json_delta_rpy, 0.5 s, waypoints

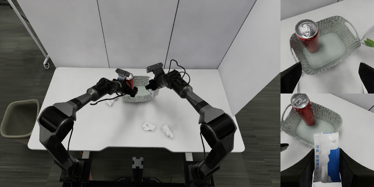R 401 -76 223, 49 26 -83, 49 -87 1, 35. L 394 65 180, 50 -34 -80, -45 -89 9, 99. Camera -146 -15 959, 55 1 -84, 3 -100 1

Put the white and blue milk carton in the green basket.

{"right": {"position": {"x": 79.8, "y": 51.1, "z": -4.5}, "rotation": {"roll": 1.1, "pitch": -2.3, "yaw": 9.3}, "grip": 0.00}, "left": {"position": {"x": -99.4, "y": -30.4, "z": -15.0}, "rotation": {"roll": -3.8, "pitch": 0.2, "yaw": -14.2}, "grip": 1.00}}
